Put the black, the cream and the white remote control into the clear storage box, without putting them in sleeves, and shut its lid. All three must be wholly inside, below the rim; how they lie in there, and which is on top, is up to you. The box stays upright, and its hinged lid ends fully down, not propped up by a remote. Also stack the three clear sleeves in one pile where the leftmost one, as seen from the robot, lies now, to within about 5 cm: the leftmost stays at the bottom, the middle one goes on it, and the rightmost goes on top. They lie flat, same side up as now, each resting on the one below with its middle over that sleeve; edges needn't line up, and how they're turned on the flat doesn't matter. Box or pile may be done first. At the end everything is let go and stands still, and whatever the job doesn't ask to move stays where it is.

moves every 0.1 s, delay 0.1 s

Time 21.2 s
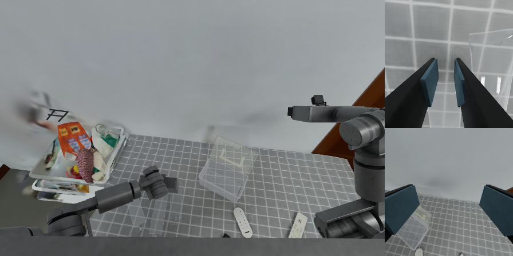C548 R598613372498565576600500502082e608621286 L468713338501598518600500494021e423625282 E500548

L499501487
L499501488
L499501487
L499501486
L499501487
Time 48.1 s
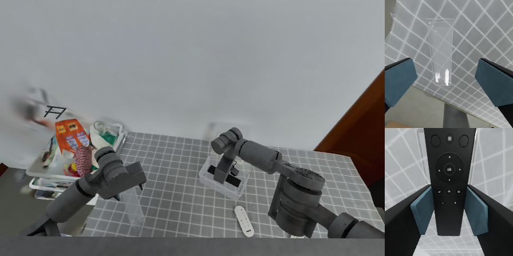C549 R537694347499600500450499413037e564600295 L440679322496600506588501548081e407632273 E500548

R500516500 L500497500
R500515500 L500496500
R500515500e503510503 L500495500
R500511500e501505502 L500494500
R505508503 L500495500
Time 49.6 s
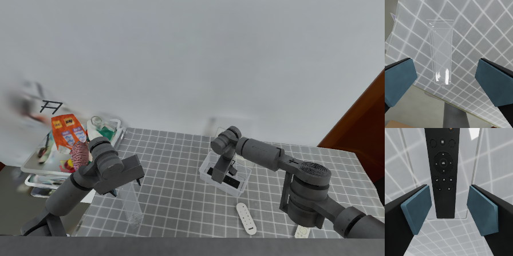C549 R538687350500600499449499414048e575597303 L441670327496600506588501547081e410630281 E500548

R502457503
R514465493500491500517
R528470483500483500517
R534473481500482500505
R534473481501482500500e544509494
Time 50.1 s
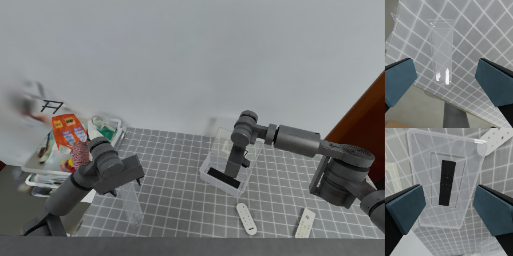C549 R547667344500600499469499405064e596593309 L441670327496600506588501547081e410630281 E500548

R520485490501490500500e522511493
R503498497
hold
hold
hold
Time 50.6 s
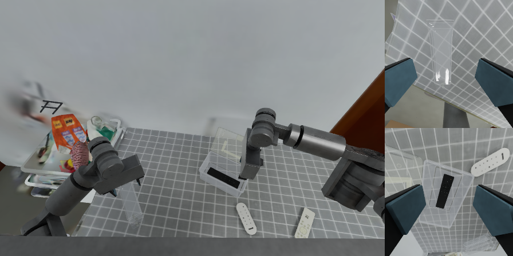C549 R553663342500600500477500403064e606595308 L441670327496600506588501547081e410630281 E500548

R501502500e501502499
R504505498499497501500e505505497
R509509494498494502500e511509494
R514513491499492502500e517513490
R518517488499489502500e520516487
R523519485498487503500e524519483
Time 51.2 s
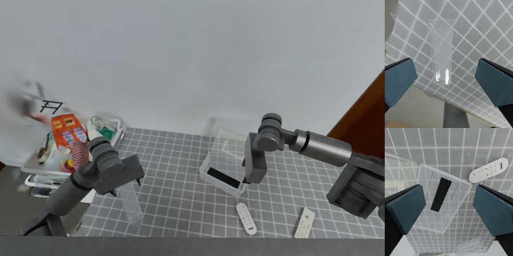C549 R558668338497600498491498400064e612601303 L441670327496600506588501547081e410630281 E500548

R527520483498485503500e527520479
R530521480499484502500e529520476
R533521478500484502500e532519472
R536521476500483503500e533517468
R538519475501482502500e533515466
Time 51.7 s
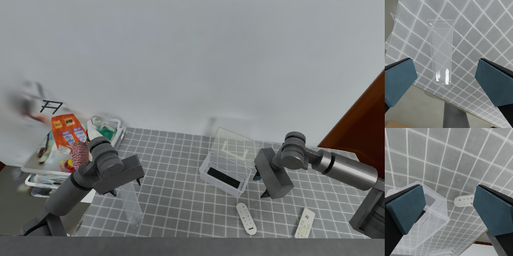C549 R574679327493600496524498403064e627610289 L441670327496600506588501547081e410630281 E500548

R540516474501482501500e532512465
R541513473501481500500e531508464
R541511473502482499500e530505464
R539508474502483498500e528501465
R537505475502483498500e525499467
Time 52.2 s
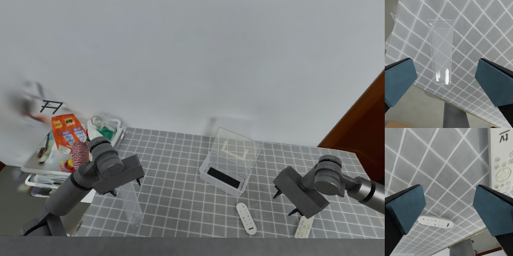C549 R596685313495600497558501418064e643614271 L441670327496600506588501547081e410630281 E500548

R534503477502484498500e523497469
R531501480501486497500e519495474
R527499483501487497500e516494478
R521499487501490498500e513494482
R515499490500493498500e509496487
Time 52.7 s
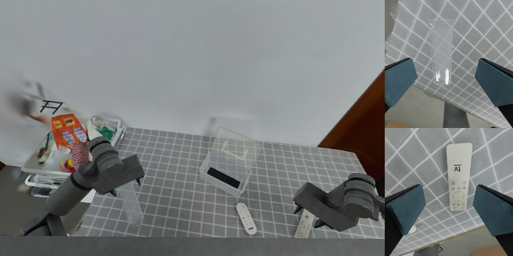C549 R611685303499600499577500436064e653612258 L441670327496600506588501547081e410630281 E500548

R508499494500496499500e505498493
R503500498e502499496
hold
hold
hold
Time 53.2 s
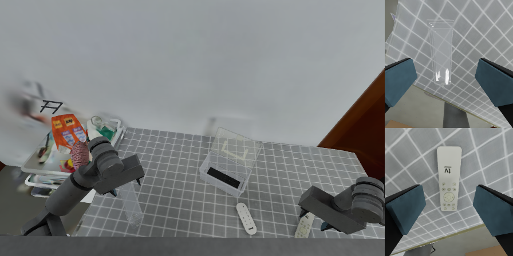C549 R613685302500600500579500439064e654611255 L441670327496600506588501547081e410630281 E500548

hold
R499507499
R499513499
R500514499
R499514498
R499514498
R500511499
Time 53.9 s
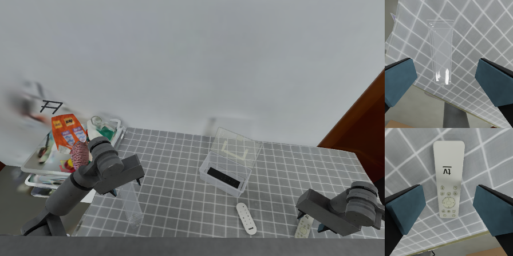C549 R613691302500600500579500439064e653612254 L441670327496600506588501547081e410630281 E500548

R500511499
R500513499
R500511499
R500508500
R500507500
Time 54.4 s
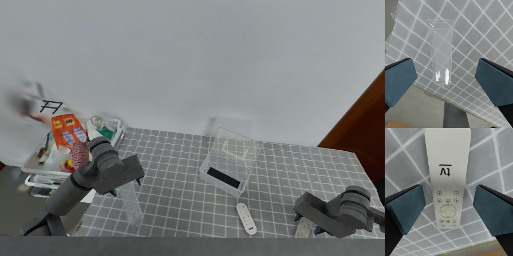C549 R613697302500600500579500439064e652614253 L441670327496600506588501547081e410630281 E500548

R499506500
R500504500
R500503499
R500502500500500500467
R500501500500500500467
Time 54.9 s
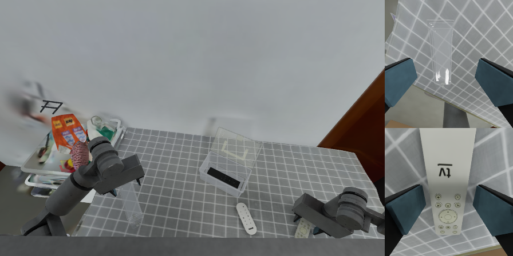C549 R613699302500600500579500439049e651614253 L441670327496600506588501547081e410630281 E500548

R500501500500500500483
R500501500500500500492
R500500500500500500493
R500500500500500500493
R500486500
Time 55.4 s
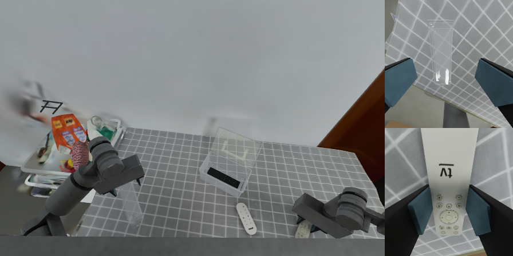C549 R613699302500600500579500439040e651615254 L441670327496600506588501547081e410630281 E500548

R500471500
R486469511501509500490
R471471520501517500490
R465472522501518501490
R466472523501518501490
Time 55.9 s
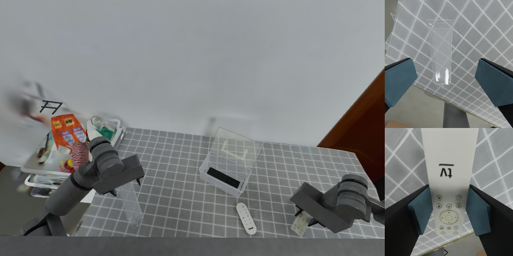C549 R604684307501600500565499424040e646616262 L441670327496600506588501547081e410630281 E500548

R466471523500518500490
R466471523500518500490
R465471523501518501490
R465471522501518501490
R466472522501517501490
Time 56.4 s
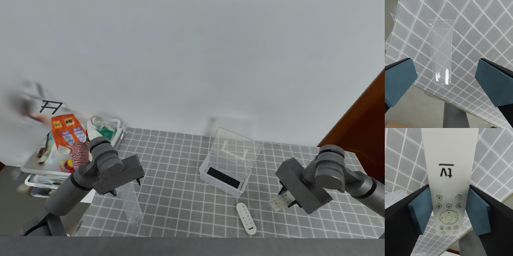C549 R588669318501600499537499407040e631619278 L441670327496600506588501547081e410630281 E500548

R466472522501518501490
R480484513500510500490
R494496503
hold
hold
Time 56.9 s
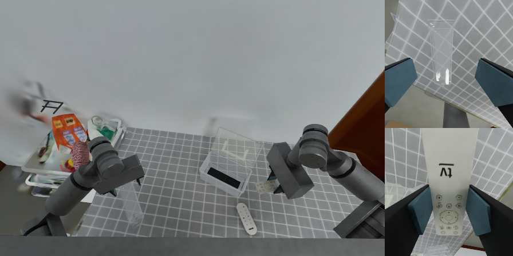C549 R577661324500600500518500402040e618617288 L441670327496600506588501547081e410630281 E500548

hold
R497501502e499500501
R490504505499503501490e493499504
R480508509498507502490e486498508
R472511513497510501490e480495512
R466513515497512501490e474492515
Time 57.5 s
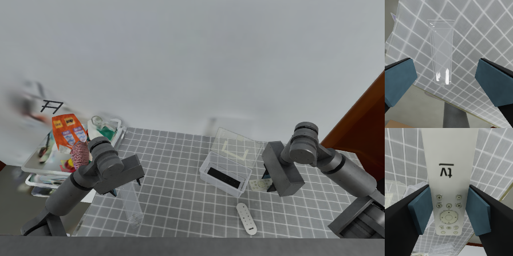C549 R570664328498600496508497400040e613615291 L441670327496600506588501547081e410630281 E500548

R462514518498514501490e470491516
R462514520498515500490e467488516
R462512521498516499490e465485516
R465511521500517498490e464484514
R469509521501517498490e466484511
